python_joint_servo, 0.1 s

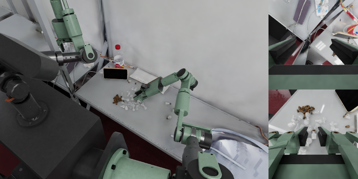R joints 149 -98 -84 -37 44 94 -90, 474 46 39, -25 63 -73, 94 35 -1, 26. L joints 9 107 -134 -101 81 143 18, 407 459 240, 0 0 -100, 66 -75 0, 75. Camera -109 -328 953, 52 35 -78, 56 -83 0
right.servo_j([2.599, -1.710, -1.466, -0.643, 0.766, 1.642, -1.570])
right.gripper.move(0.026)
left.servo_j([0.161, 1.872, -2.340, -1.761, 1.407, 2.503, 0.313])
left.gripper.move(0.075)

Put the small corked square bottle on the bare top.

right.servo_j([2.596, -1.712, -1.469, -0.628, 0.764, 1.624, -1.582])
right.gripper.move(0.027)
